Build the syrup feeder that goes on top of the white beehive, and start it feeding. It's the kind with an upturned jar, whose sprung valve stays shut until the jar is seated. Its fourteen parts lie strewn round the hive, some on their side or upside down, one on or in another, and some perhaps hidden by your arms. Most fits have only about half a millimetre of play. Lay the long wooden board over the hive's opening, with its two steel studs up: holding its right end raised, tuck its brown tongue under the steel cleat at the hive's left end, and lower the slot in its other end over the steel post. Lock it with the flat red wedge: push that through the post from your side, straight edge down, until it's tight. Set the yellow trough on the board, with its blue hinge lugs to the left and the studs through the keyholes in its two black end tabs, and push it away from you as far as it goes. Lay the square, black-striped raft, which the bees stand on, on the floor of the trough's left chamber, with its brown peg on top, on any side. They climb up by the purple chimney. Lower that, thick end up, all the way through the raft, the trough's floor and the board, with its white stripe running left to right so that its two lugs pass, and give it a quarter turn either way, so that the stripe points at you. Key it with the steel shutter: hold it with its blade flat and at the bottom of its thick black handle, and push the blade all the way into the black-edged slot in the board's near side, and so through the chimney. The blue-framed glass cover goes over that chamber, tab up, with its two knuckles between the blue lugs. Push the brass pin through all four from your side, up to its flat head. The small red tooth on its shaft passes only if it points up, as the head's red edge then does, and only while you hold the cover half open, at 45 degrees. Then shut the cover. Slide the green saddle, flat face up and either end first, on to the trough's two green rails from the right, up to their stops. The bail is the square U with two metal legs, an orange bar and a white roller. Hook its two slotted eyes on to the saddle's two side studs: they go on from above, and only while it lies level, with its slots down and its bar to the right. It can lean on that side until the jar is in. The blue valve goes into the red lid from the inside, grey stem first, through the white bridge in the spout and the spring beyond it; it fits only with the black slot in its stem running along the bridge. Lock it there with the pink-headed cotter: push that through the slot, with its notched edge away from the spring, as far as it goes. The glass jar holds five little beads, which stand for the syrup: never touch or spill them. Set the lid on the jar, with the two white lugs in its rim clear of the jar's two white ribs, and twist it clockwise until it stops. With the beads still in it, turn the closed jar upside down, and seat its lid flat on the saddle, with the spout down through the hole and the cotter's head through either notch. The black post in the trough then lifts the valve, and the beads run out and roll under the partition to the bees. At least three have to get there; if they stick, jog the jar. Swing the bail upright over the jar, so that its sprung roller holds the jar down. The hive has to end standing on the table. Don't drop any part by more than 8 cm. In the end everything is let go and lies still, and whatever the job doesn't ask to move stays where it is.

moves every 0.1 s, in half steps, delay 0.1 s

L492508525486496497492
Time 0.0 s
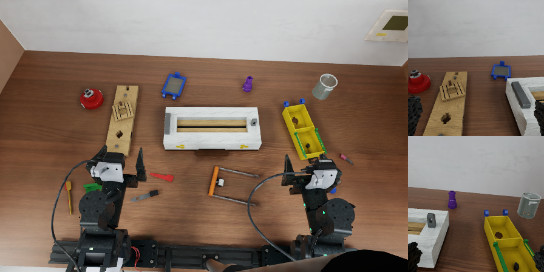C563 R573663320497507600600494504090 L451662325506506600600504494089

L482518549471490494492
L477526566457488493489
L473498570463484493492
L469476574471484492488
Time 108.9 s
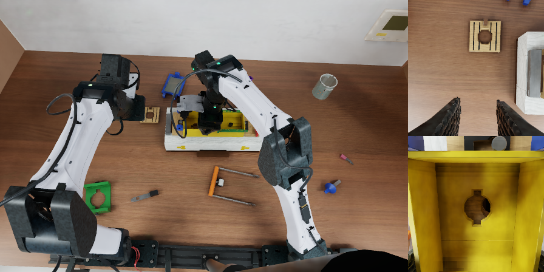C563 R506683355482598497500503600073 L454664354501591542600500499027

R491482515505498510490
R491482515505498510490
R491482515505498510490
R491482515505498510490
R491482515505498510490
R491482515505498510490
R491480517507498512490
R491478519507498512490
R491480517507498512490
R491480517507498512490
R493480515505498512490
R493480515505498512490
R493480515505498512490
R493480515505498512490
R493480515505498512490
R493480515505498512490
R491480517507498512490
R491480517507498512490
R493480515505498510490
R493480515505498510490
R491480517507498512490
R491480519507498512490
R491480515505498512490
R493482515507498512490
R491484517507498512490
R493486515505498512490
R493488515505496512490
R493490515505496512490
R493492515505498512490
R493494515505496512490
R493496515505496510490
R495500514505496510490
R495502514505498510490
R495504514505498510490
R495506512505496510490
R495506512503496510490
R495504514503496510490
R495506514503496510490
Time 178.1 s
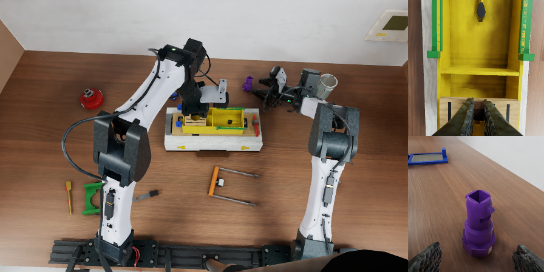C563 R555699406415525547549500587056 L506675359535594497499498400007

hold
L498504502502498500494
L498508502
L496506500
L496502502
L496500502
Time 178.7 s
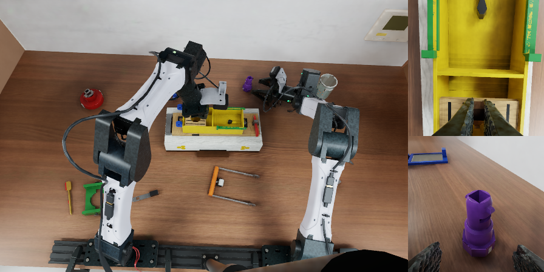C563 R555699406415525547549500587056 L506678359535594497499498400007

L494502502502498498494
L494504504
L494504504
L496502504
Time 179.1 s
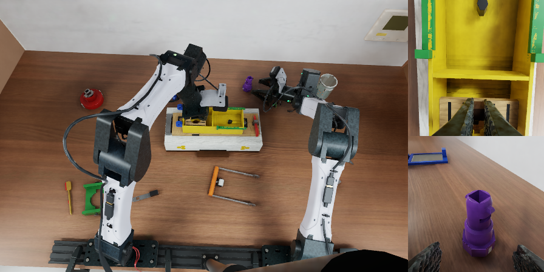C563 R555699406415525547549500587056 L506680359535594497499498400007

L496504504502496496494
L498506504
L498506504
L498500504
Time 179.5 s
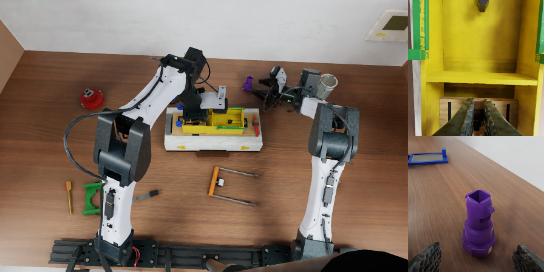C563 R555699406415525547549500587056 L507683359535594498499498400007

L498498504
L498496506502494498494
L499496508502494498494
L497496510502492498494
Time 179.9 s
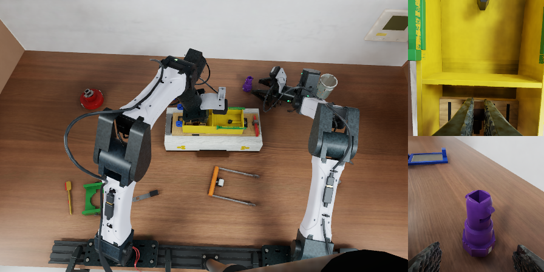C563 R555699406415525547549500587056 L507684359535594498499498400007

L497498514502492498494
L497498514502492498494
L497498512502494498494
L495500510
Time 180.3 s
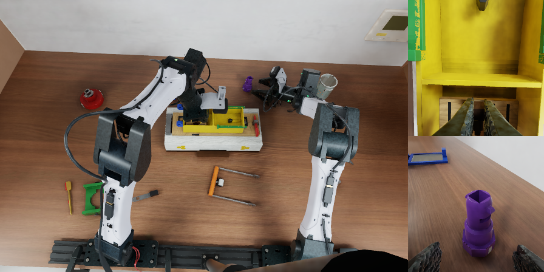C563 R555699406415525547549500587056 L507684360535593498500498400007

L495500510
L495500510
L495502510
L495502510
L497502508
L495502508
L497502508
L497502508
L495502508
L495502508
L495502508
L495502508
L495502508
L495502508
L497502508
L495502508
R494502504 L494500506
R489504511 L494500504502498498494
R485506515500500498500 L494500502502500498494
R481508519 L494500500
R473512520 L494500502500502498518
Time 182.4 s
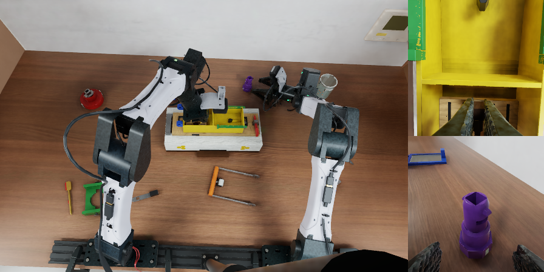C563 R555699407416525547549499587056 L507684360536593499500498400007

R471516518 L494498502500500498518
R469518518 L496492500500500500513
R471516518 L500484494
R473512518 L501476492
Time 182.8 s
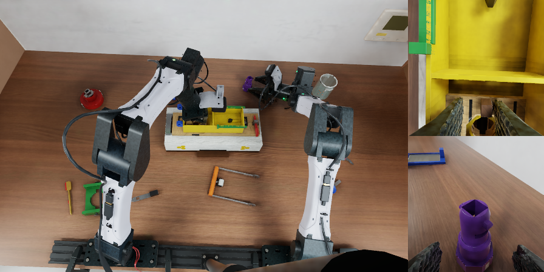C563 R551700409415526547548499588056 L506684361537593500502499400024

R473510518 L502470494
R479508516 L504454500
R487508511 L506442504504502498500
R493506509 L509444507508502495500
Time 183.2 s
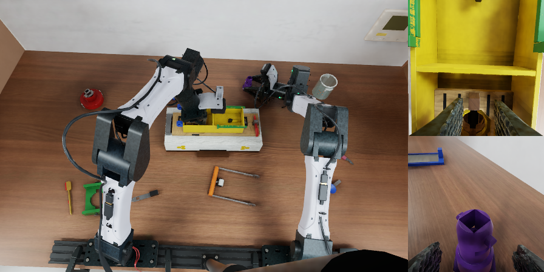C563 R548701411415526546548499588056 L505683359535594496502496400024

R495506508 L509450507508502495500
R495506508 L508452503506504498500
R495506508 L508448505506504498500
R494506504 L511452507506502496500
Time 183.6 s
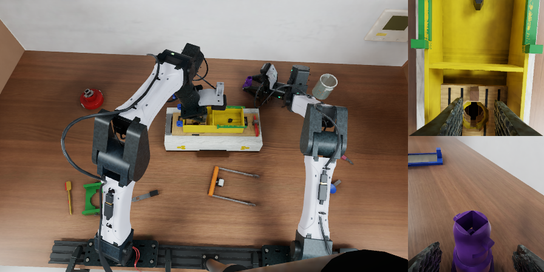C563 R548701411415526547548499588056 L505679359535594496502496400024

R494504502 L508460505506502498500
R496500502 L508464501
L508466501
L508470503
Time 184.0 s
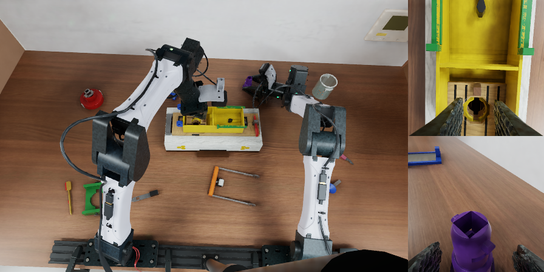C563 R547702412416526547549500587056 L505675360536593498502497400024

L508474503
L506478502
L506480502
L506480502
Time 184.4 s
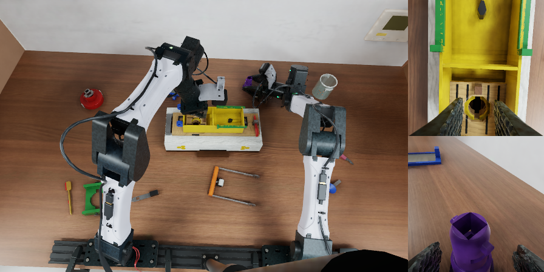C563 R547702412416526547549500587056 L506674360536593498502498400024

L506480502
L504484502
L502490502
L502494500
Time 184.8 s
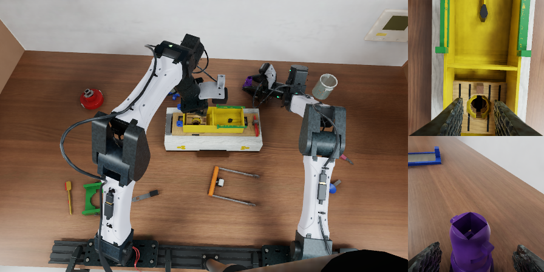C563 R547702412416526547549500587056 L506672360536593499502498400024

L502496500
hold
hold
hold
R500500500502498500460
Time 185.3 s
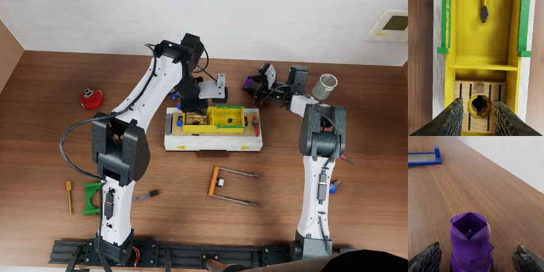C563 R547702412416526547549500587056 L506672361536593499502499400024

R500500500500498500460
R500500498500500500466
R500500496500500500473
R500500496500500500473
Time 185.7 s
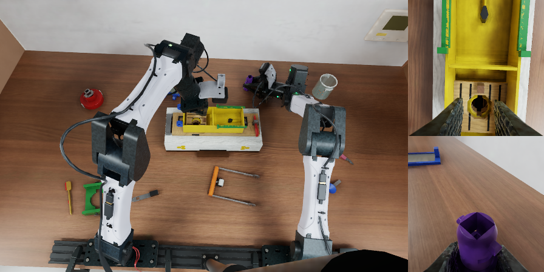C563 R547702412416526547549500587028 L506672361536593499502499400024

R500502496500500500473
R500478496
R498456494
R497434492
R498412494502498500490
R498414498506498500490
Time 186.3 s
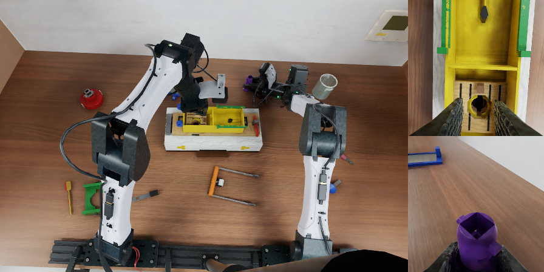C563 R547701411416528546549503587028 L506672361536593499501499400024

R498422502510498499490
R498436502512498499490
R498444502510498499490
R498446502510498499490
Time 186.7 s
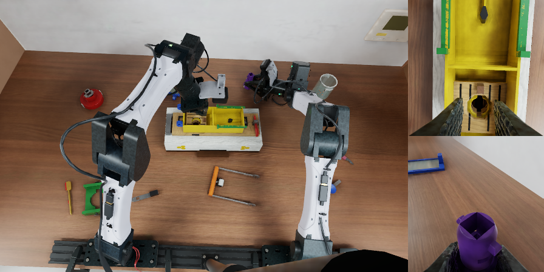C563 R547698411416528546549504587028 L506672360536593499501499400024

R498446502510498499490
R498450502510498499490
R498466500506498500490
R498488498
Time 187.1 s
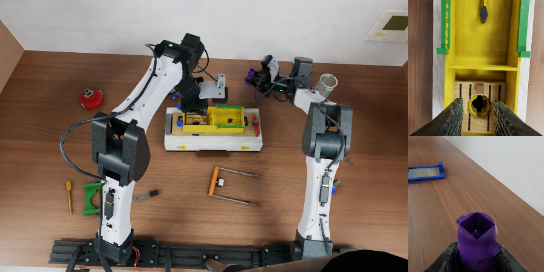C563 R547691412416526547549500587028 L506672360536593499501499400024

R498504498
R498508498
R498508500
R500506500
R500506500
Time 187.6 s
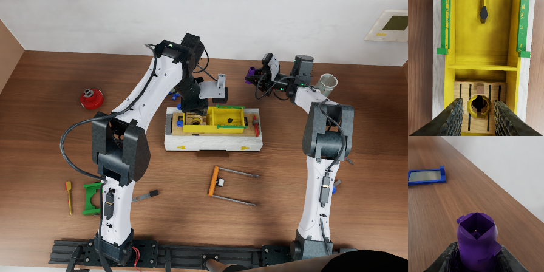C563 R547690411415526547548499588028 L506672360536593499501499400024

R500506500
R500506500
R500506500
R500506500
R500506500
R516494493490500503490 L481476493504500500500
R529482486480500507490 L463454489508500499500
R543462485477500510490 L449430486512498501500
